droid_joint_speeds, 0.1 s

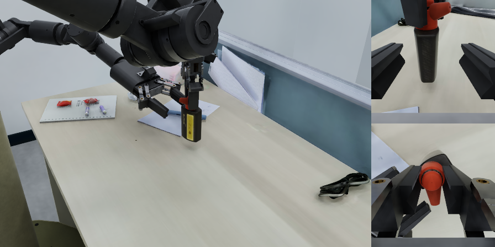R joints -33 95 63 -67 23 119 51, 471 -158 133, 0 0 -100, -34 -94 0, 23. L joints -106 -90 147 -82 -60 24 49, 451 -115 98, 26 -93 -26, -96 -27 0, 60. Camera 64 -815 511, 44 75 -50, 86 -51 0

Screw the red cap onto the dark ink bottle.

[0.37, -0.12, 0.21, 0.94, -0.11, -0.62, -0.55, 0.93, 0.29, 0.49, -0.31, -0.98, 0.32, 0.45, -0.43, 0.23]
